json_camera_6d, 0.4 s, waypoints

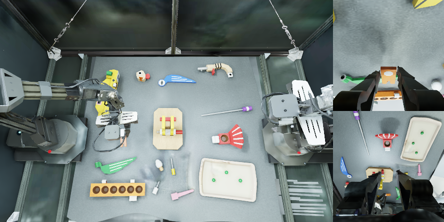R 294 32 529, -28 29 91, 3 95 -30, 25. L -177 98 786, 5 75 66, 99 -10 5, 23. Camera 828, 0 -32 -95
{"right": {"position": [0.294, 0.032, 0.529], "rotation": [0.958, 0.056, 0.280, 0.031, 0.954, -0.297], "gripper": 0.025}, "left": {"position": [-0.177, 0.098, 0.786], "rotation": [-0.101, -0.651, 0.753, 0.994, -0.101, 0.046], "gripper": 0.023}}

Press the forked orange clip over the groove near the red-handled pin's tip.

{"right": {"position": [0.294, 0.032, 0.529], "rotation": [0.958, 0.054, 0.281, 0.033, 0.954, -0.297], "gripper": 0.025}, "left": {"position": [-0.154, 0.141, 0.639], "rotation": [-0.257, -0.473, 0.843, 0.914, -0.403, 0.052], "gripper": 0.000}}
